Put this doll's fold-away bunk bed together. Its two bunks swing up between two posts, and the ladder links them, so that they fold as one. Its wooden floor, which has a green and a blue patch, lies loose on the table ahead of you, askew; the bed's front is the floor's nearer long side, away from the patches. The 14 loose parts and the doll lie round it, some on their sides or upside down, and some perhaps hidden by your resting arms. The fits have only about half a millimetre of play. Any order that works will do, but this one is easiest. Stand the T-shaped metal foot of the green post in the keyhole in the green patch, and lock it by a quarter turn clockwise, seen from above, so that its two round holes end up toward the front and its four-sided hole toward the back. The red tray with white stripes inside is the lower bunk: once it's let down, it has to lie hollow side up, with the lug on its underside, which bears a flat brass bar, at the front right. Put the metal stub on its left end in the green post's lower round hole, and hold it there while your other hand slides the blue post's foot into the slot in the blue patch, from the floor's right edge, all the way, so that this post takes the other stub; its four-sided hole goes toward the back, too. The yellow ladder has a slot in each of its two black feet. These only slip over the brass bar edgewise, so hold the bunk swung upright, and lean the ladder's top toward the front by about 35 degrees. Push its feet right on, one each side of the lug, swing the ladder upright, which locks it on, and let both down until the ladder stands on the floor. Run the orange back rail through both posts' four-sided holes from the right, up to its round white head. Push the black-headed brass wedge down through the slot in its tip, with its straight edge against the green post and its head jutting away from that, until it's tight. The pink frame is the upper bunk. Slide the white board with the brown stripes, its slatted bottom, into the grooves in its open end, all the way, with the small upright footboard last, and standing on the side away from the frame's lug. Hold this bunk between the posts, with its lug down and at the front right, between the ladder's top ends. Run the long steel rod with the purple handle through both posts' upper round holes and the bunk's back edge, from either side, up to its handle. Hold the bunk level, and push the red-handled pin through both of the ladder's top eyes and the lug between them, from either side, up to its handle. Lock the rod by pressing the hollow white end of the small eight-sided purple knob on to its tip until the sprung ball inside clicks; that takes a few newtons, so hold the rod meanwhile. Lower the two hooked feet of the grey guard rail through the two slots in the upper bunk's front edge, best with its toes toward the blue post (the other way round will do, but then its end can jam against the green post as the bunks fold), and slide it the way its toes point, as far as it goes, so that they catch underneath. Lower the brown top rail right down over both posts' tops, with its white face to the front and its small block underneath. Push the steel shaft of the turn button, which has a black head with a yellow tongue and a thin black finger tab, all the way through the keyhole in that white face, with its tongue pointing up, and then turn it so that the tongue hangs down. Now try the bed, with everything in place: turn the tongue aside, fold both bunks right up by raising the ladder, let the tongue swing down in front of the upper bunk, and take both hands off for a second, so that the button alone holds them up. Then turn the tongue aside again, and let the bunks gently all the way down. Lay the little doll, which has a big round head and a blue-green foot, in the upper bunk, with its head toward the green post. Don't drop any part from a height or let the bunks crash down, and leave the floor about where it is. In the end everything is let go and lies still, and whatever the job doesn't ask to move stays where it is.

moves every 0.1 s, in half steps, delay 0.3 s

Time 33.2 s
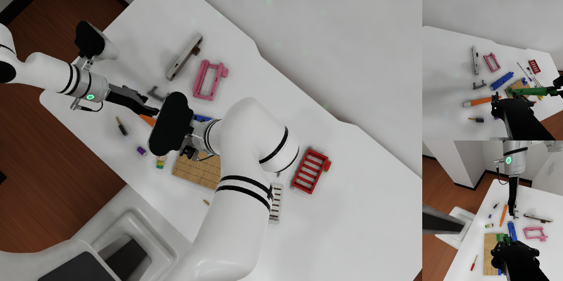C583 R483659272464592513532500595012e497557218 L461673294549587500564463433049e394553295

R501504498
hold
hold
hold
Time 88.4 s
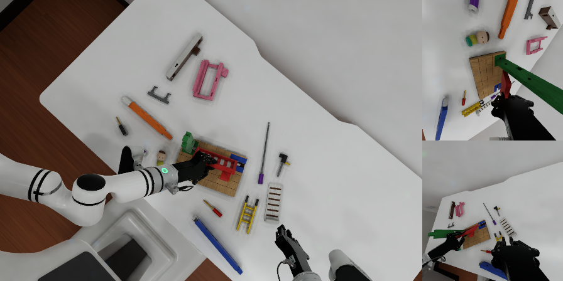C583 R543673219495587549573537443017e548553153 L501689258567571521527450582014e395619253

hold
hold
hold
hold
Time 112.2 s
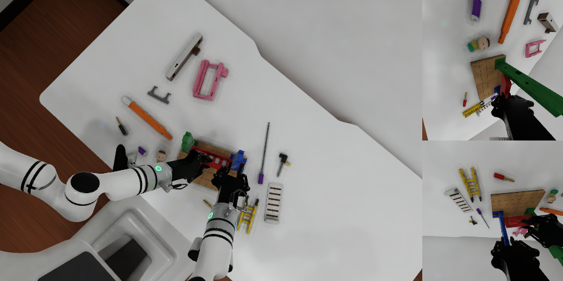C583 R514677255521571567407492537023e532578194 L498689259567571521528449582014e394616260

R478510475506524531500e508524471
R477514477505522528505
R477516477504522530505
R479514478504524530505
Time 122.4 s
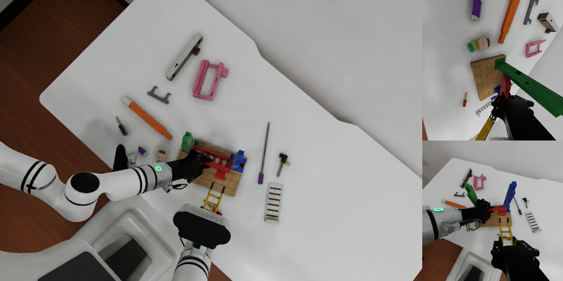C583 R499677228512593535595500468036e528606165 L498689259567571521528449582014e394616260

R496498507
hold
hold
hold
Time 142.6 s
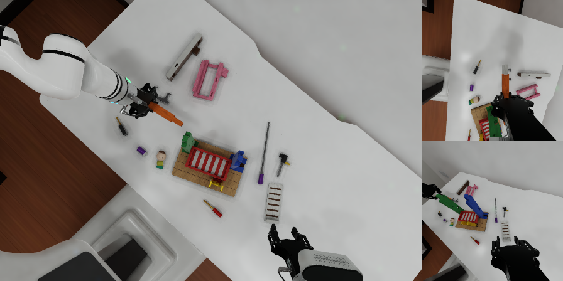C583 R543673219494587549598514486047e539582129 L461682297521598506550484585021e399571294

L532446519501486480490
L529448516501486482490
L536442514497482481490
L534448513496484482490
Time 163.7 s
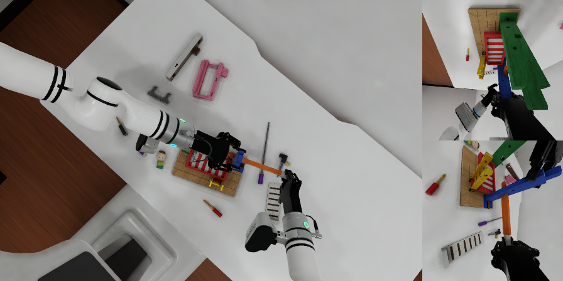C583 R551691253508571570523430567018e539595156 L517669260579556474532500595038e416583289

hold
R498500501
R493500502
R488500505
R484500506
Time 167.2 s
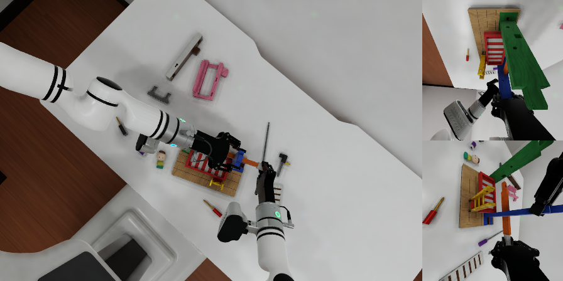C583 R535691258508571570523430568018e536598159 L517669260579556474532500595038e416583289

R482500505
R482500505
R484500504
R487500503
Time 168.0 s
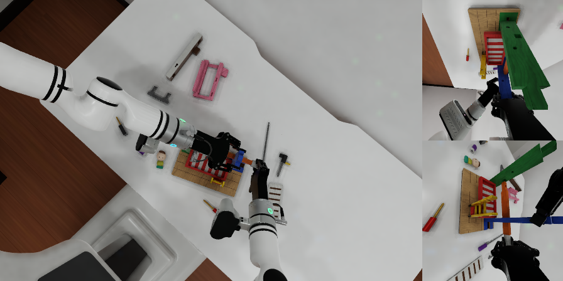C583 R531691260508571570522430568018e536598160 L517669260579556474532500595038e416583290

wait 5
R496500499500502500490
hold
hold
hold
hold
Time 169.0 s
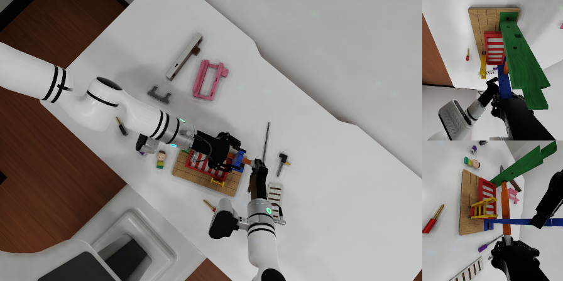C583 R531690260508571570522430568018e536598160 L517669260579556473532500595038e416583290

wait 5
R498500499501502502490
R498500501
R496500501
R495500503
R495500503
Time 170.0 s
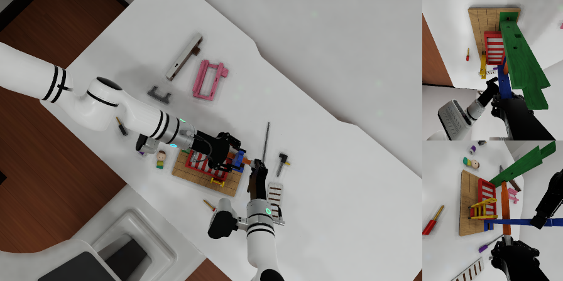C583 R530691260508571570524430568018e535599160 L517669260579556473532500595038e416583290

R495500503
R495500503
R491498504
R488498505
R486500507
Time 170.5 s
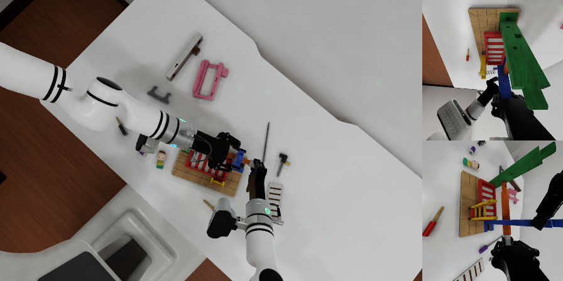C583 R530691260508571570524430568018e535599160 L517669260579556473532500595038e416583290

R481500507
R482498505
R489498503
R491500504
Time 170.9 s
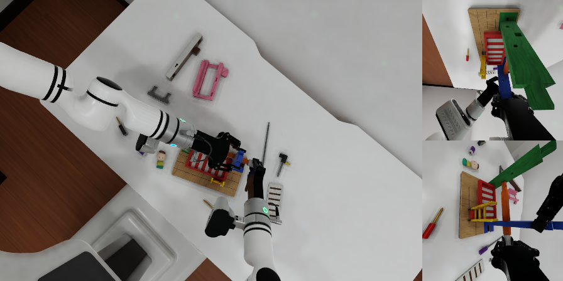C583 R529691260509571570524430568019e535600160 L517669260579556474532500595038e416583290

R491500504
R493500502
R496500501
R496500501
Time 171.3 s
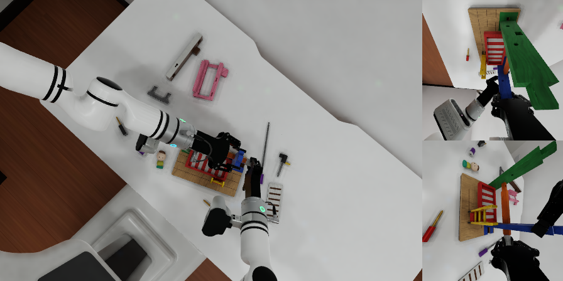C583 R527691261509571570524430568018e534600161 L517669260579556473532500595038e416583290

hold
hold
hold
hold
hold
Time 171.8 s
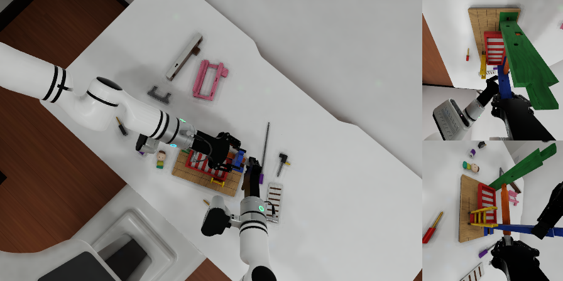C583 R527691261508571570524430568018e534600161 L517669260579556473532500595038e416583290

R500500500500500500514 L500500500500500500514
R500500500500500500507 L500500500500500500507
R504500499
R513500497
R511500499
R506500500
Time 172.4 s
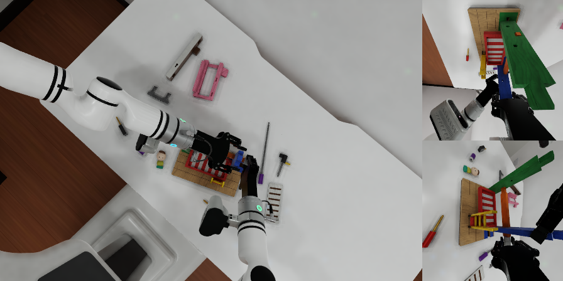C583 R525690261507570571524430567026e534600161 L517669260579556474532500595047e416583290

R504500499
R520500495501500498505 L482486505500500500505
R534500489500500500505 L464474511500500500505
R539502488 L450470526
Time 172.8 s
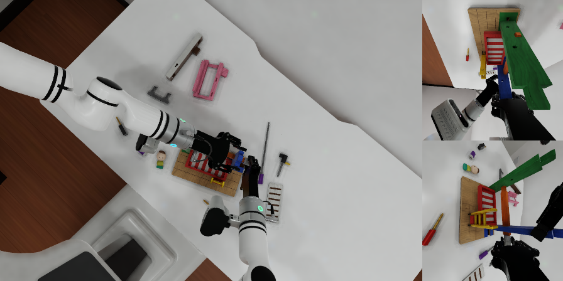C583 R526691261508571570524430567025e534600161 L517669260579556474532500595045e415582290

R533502492 L445466535504498501500
R523500498 L450468532506498502500
R513500499 L453468537508496502500
R504498501 L451466543512496503500
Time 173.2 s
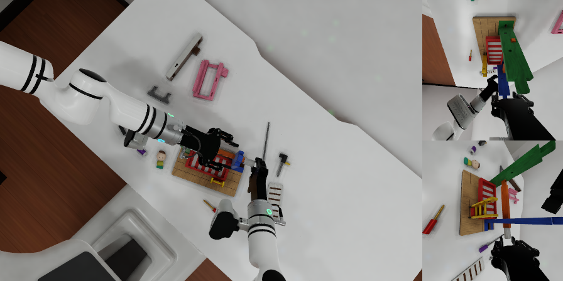C583 R531691259508571570524430568029e536599160 L510664262579556473532500595050e409578292

L448466546512496503500
L465480530508498502500
L459490522510498501506
L441490519513500499506
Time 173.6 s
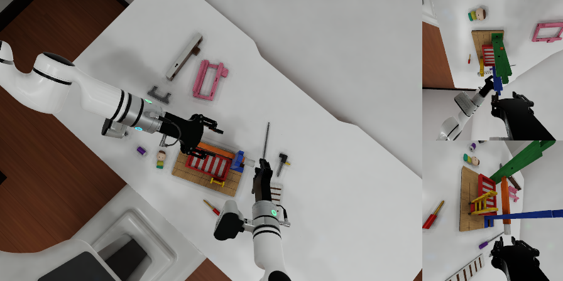C583 R533691259508571570524430568029e536598159 L501656269579558478530495595050e398570294

L428496522512498501500
L437518510505498497500
L440542492497500495500
L440554486495500496500
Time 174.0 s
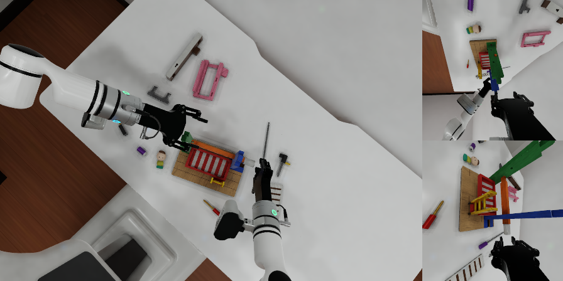C583 R533691259508571570524430568029e536598159 L492653274579559483530486594055e388567293

L455556492488498497506
L463560500482496497506e503544490
L472556505485498496500e506546491
L482538499490500497500
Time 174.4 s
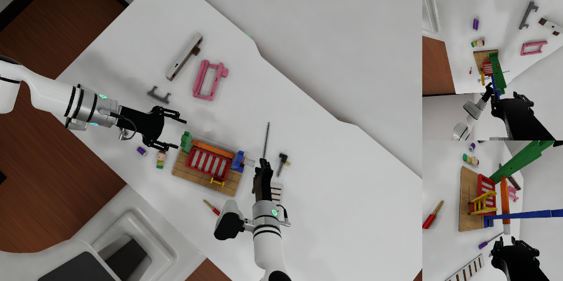C583 R534691259508571570524430568029e536598159 L480660273581556483530486595056e379571290

L495534496492498498500
L502532494490498497500
L498534491490500499500
L502526494494500498500
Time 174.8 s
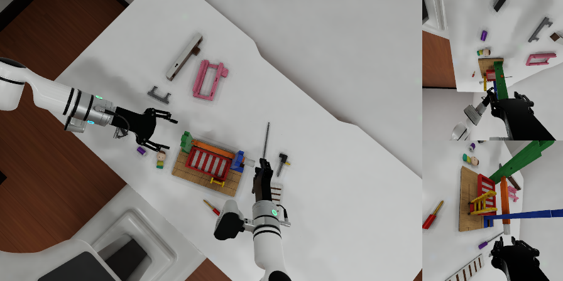C583 R534691259508571570524430568029e536598159 L475670275582553479527494596061e381578289

L504516495
L506512491
L508510492
L510510492
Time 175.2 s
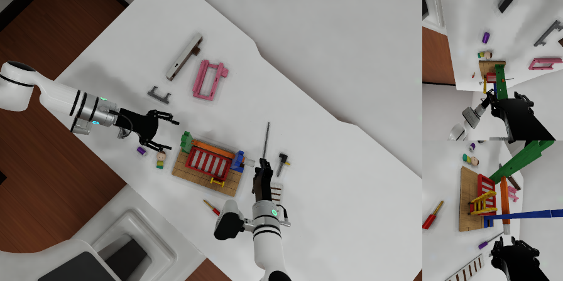C583 R534691259508571570524430568029e536598159 L476675275583551478526499596061e384584288

L512510493
L512510493
L509504496
L504502499
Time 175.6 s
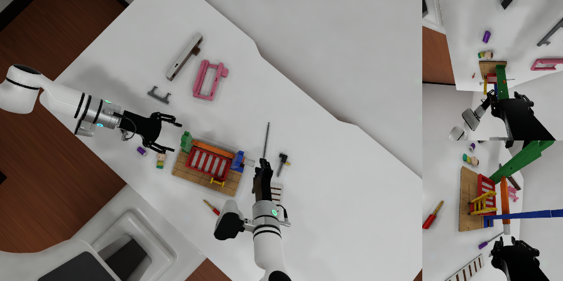C583 R534691259508571570524430567029e536598159 L477677274583551478526499596061e385586287

hold
hold
hold
hold
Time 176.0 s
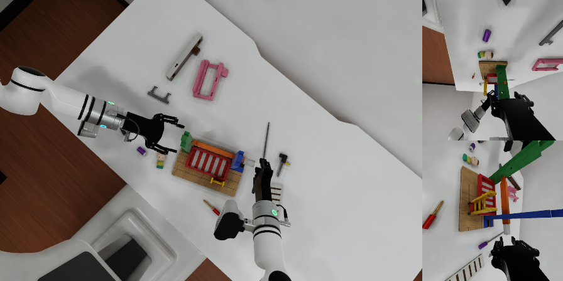C583 R534691259508571570524430567029e536598159 L478678273583551478526499596061e386587287

R499500502500500500471 L505498495499500504500
R501500502501500498471 L510498494500500508500
R501500502501500498484 L518502495500500506500
L521510498
L514508495
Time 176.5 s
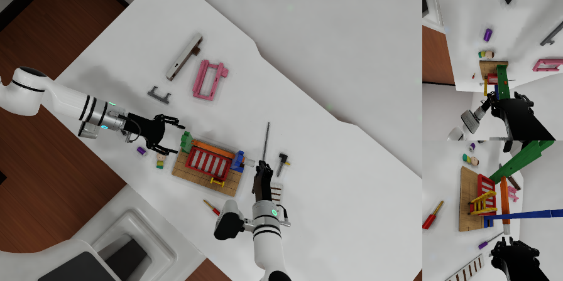C583 R534691259508571570524430567008e536598159 L479678272582552477526500596061e387586288

L512508495500500500487
L513508497500500500487
L514508495500500500492
L511508497
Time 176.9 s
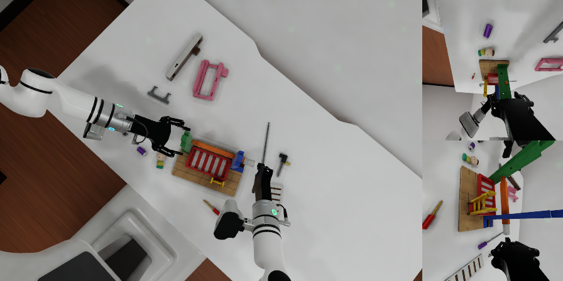C583 R534691259508570570524430567000e536598159 L482679272581554478526501596059e389587288

L511508497
L507504498
L505502497
L504504499
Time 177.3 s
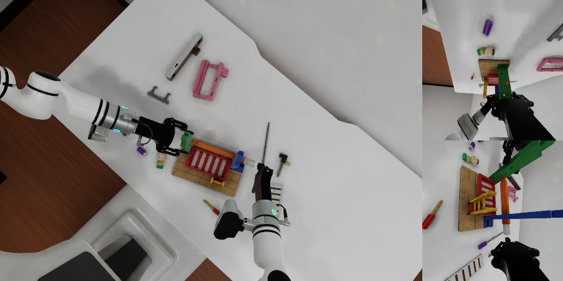C583 R534691259508570570524430567000e536599159 L485681271581554478526501597049e391588288

L504502499500500500493
L502500501500500500493
hold
hold
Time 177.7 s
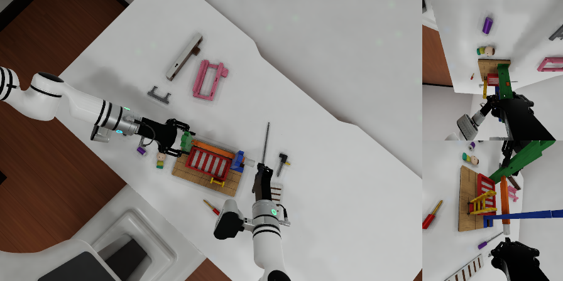C583 R534691259508570570524430567000e536599159 L486682271581554478526501596047e392589287

hold
hold
L500502500500500500460
L500502500500500500460
L500500500500500500463
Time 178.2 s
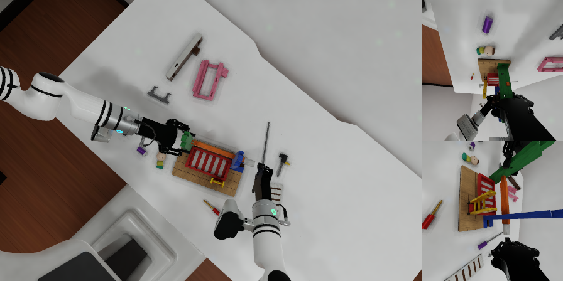C583 R534691259508570570524430567000e536599159 L486681271581554478526501596042e392589287

L498500499500500500463
L498500499500500500463
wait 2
L501500498501506502490
L502502499501510502490
L502500499501510502490
L502500499503508503490
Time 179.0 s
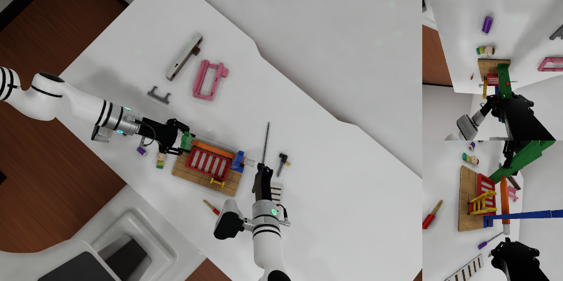C583 R534691259508570570524430567000e536599159 L486682271581554477527501596038e392589288

hold
hold
hold
hold
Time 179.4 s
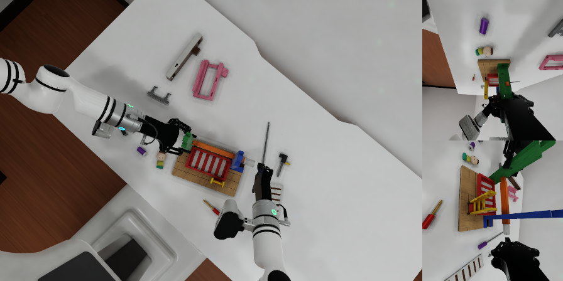C583 R534691259508570570524430567000e536599159 L486682270579556473532500595038e396587289

R498500499
R496500501
R489500503
R484500504
R482500505
R482500505
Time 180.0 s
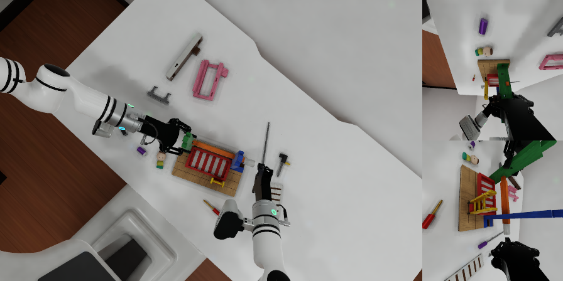C583 R534691259509571570524430567000e536599159 L486682270578556473532500595038e396587289

R486500505
R486500505
R484500504
R482500505
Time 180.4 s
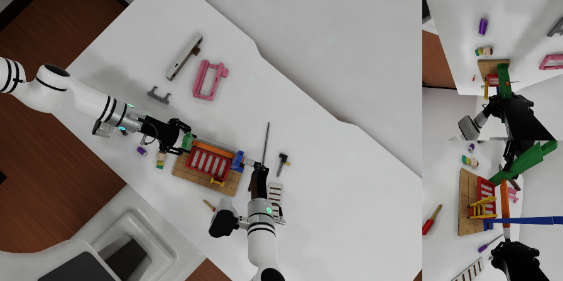C583 R531691260509570570524430567000e535600160 L486682270578556473532500595038e396587289

R484500504
R489500503
R491500502
R494500500
